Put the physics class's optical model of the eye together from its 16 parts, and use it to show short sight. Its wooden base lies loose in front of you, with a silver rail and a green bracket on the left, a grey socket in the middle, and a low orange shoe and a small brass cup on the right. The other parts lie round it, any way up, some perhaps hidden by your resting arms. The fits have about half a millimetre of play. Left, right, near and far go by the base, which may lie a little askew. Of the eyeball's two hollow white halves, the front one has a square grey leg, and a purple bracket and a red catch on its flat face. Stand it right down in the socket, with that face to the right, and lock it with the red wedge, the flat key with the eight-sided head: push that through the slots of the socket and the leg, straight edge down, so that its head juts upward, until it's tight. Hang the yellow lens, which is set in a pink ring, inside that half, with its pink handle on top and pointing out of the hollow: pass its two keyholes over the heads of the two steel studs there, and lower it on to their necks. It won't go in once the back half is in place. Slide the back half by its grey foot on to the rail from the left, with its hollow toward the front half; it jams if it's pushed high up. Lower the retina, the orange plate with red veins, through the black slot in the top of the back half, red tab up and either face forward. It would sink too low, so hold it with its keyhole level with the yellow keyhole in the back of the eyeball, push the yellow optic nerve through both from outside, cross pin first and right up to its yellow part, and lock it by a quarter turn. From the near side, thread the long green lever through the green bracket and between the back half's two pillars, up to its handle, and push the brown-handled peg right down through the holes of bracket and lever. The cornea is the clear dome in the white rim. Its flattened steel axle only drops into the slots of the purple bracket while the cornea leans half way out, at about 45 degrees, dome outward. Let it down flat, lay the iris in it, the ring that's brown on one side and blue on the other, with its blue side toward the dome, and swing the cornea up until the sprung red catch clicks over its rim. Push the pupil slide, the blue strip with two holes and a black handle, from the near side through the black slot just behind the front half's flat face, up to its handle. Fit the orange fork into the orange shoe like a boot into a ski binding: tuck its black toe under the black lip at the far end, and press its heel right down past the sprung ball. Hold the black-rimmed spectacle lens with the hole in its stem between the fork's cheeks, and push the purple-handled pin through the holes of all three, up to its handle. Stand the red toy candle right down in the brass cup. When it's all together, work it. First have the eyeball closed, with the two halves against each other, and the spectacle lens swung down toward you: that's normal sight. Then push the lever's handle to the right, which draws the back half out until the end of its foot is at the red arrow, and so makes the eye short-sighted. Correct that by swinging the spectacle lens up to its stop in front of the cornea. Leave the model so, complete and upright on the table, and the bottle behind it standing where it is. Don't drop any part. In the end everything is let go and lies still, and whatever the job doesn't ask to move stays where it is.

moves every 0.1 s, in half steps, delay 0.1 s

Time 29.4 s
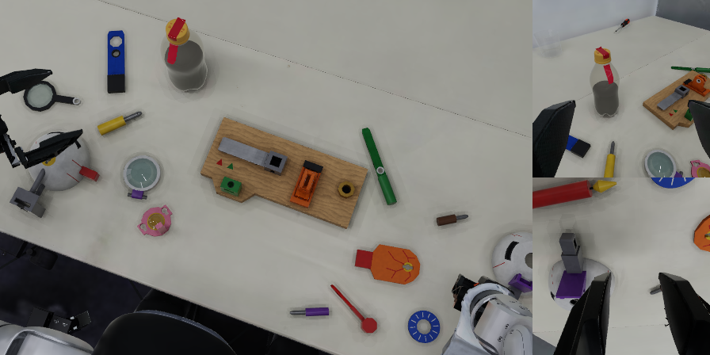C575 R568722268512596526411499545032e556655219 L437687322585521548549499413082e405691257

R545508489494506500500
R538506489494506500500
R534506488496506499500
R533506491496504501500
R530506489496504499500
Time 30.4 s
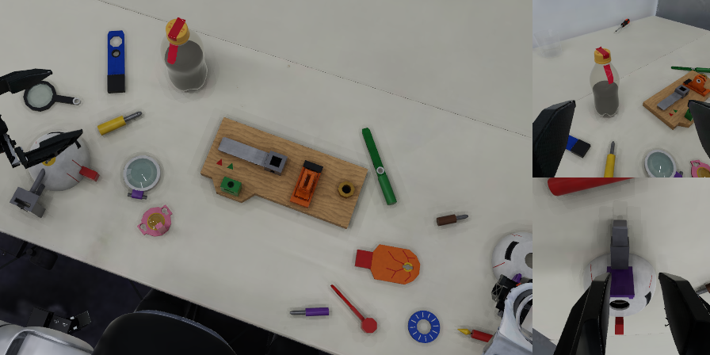C575 R579724267511597522412499547032e557659223 L437687322585521548549499413082e405691257

R513502489
R507500491
R506500494
R508502493
R508502493
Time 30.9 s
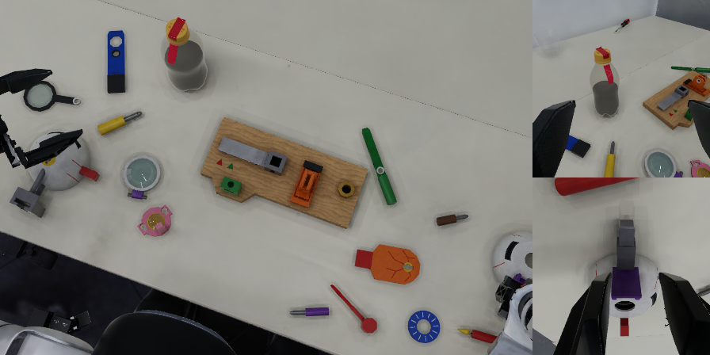C575 R580724267511597522412499548032e557659224 L437687322585521548549499413082e405691257

R504502494
R502500495
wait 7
R502516506
R506528511501500497500
R508530510
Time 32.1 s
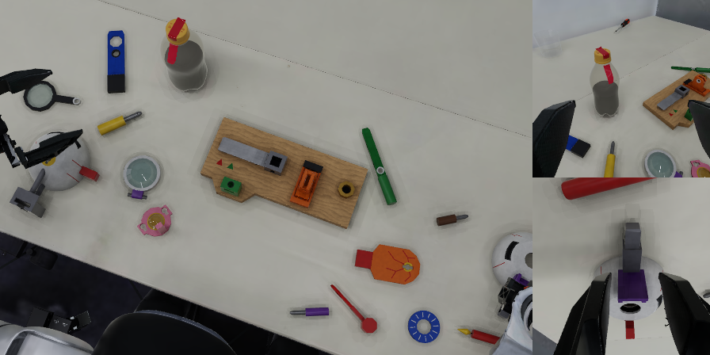C575 R580726267511597521413499549032e557660224 L437687322585521548549499413082e405691257

R509526507
R506524506
R504524505
R505522502501500497500
R504518501
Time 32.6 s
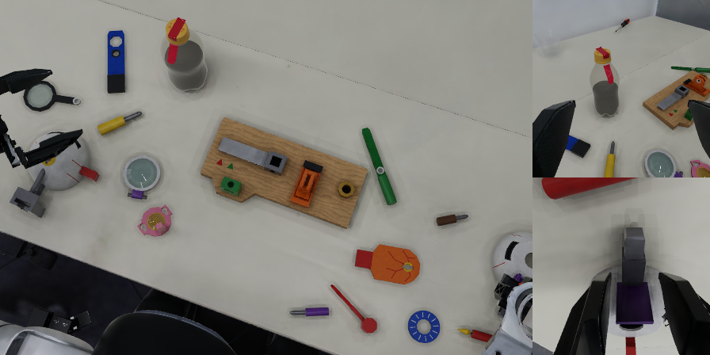C575 R581731268512597522413500549032e557663227 L437687322585521548549499413082e405691257

R503518503
R501518504
R501516502
R502510499500500500493
R502506499500500500493
